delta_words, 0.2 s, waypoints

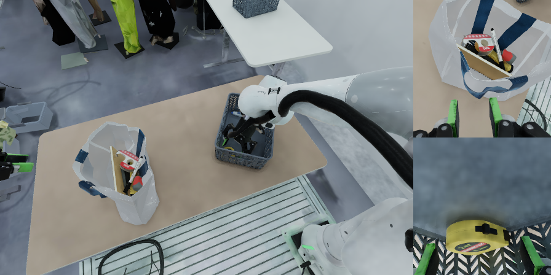R 101 744 370, -37 85 -38, 71 0 -71, 79. L -455 435 187, 47 81 36, 77 -17 -62, 33. Camera 774, -1 86 51, 100 1 0

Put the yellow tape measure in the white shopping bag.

R left 2 down 6 near 2 tipaway 0 open 1 L right 0 open 1
